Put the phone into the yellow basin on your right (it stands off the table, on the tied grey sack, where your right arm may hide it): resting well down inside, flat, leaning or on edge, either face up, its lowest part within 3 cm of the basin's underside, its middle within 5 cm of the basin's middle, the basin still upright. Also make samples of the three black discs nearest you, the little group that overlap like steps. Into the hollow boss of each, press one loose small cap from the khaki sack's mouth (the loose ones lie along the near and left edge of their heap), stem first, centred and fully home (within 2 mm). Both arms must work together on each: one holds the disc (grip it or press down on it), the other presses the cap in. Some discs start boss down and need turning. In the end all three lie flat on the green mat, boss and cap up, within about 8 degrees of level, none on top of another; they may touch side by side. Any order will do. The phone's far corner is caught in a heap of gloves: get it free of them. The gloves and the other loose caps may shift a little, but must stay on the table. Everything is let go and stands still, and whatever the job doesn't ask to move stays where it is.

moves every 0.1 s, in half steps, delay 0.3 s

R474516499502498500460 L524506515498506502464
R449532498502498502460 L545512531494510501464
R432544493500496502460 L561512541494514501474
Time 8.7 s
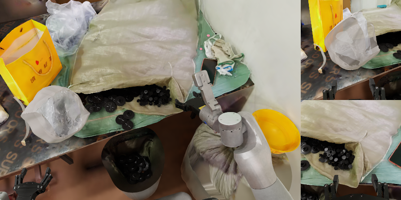C561 R531679351466557575591499542070e592670240 L404684284497527596600502503070e431648149

R454528497500498502477 L543504529496510501493
R454526497502498502489 L543504529496510501500
R447530500e487504512 L550508536494512501500
R432542493500496502500e483504513 L561510542494514501500
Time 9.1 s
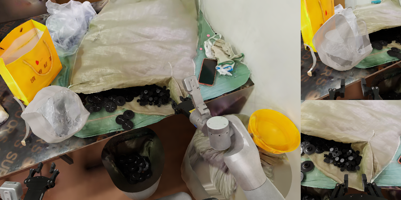C561 R522685350465556575590499543025e589671240 L411686289502531595600503497035e428650151

R454526497 L541504530498510502500
R455526499502496502500 L543504529498510502500
R445532499 L550510534493512503500
R434542495502496502500 L559510540493514503500
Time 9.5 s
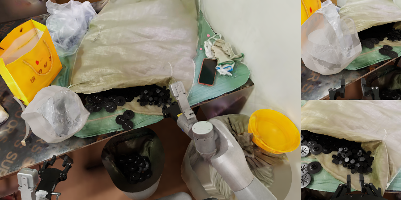C561 R511692350463555574589500545018e585673241 L421688296510535593599503489034e424653157

R454526497 L539504530498510502500
R465532512 L541506530496510501500
R466540526 L550514536491512502500
R460550529 L561510542494514501500
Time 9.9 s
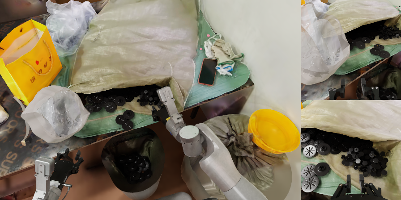C561 R501698349460553575588500547018e581674243 L431690302516539591598504481034e420657164

R476528520 L561512544494514501500
R491508506 L561512544494514501500
R498496502 L561510544493514503500
L560512546493514503500
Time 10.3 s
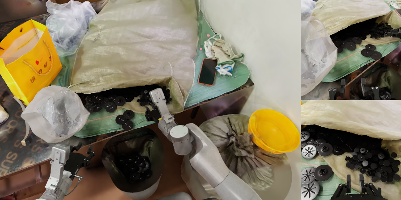C561 R496705353461553575589500546018e577674246 L440693308522544587596503474034e418661172

L562512547494516501500
L560512546494514501500
L553514551496510501500
L548518556498508500500
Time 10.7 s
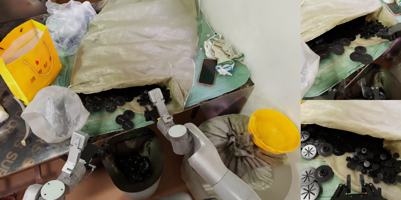C561 R495706354460553575588500547018e576674247 L452696316530549582593503464034e418666185

L541520553498506500500
Re509498508 L526512534
Re509498508 L519510528
L515514529
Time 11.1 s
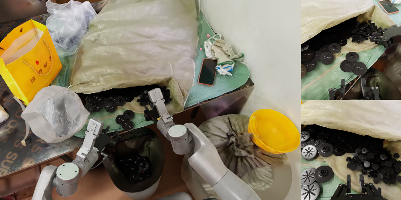C561 R495706354460553575588500547018e576674247 L463701327535552578590502457034e420670198

L515514529
L511512525
L511510518
L509508516
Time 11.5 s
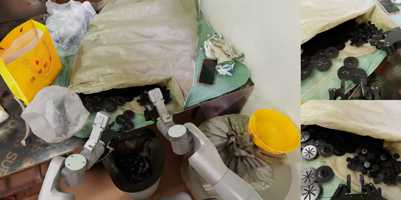C561 R495705354460553575588500547018e577674248 L466703333536552578590502457034e423672205

L508506514
L508506514
L508506514
L506506513
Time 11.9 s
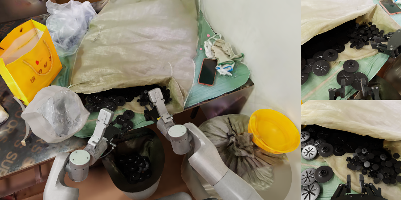C561 R495706354460553575588500547018e577674248 L467705336536552578590502457034e425673208

L502504509
L504502503
hold
hold
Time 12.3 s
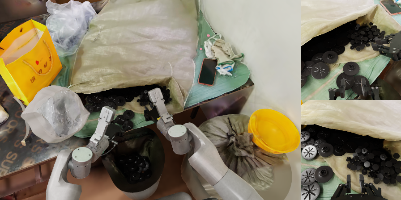C561 R495706354460553575588500547018e577674248 L468705338536552578590502457034e426673210

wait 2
R491508515500500500487 L507508518
R484514528500500500487 L513514535
R479518535500498500492 L520516545500500502500
R477516536 L521516547
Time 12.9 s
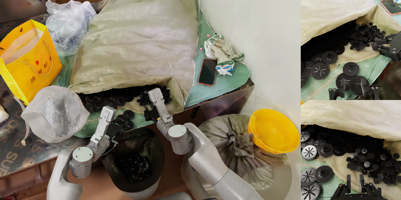C561 R495706355460553575589500547013e576674249 L469706339536552578590502457034e427673212

R479516537 L518514542
R477516536 L515516538
R482518527 L511516529
R489518516 L510516520
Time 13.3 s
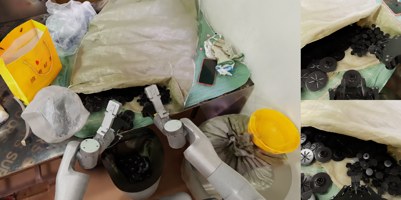C561 R491710362460553575588500547001e572673254 L472709348535552578590503457034e430673219

R495516505 L508516514
R498514502e506496511 L508516512
R498512498e508496510 L503512507
R502510500 L502508502
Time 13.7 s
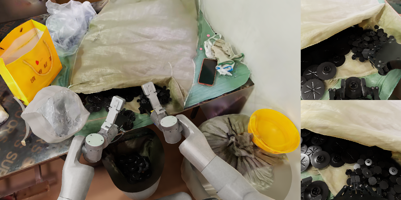C561 R489713365460553575588500547001e569672258 L474712352535552578590503457034e433673224

R503508496 L500506500
R503506494 L502506500
R506506491 L500504500
R506504489
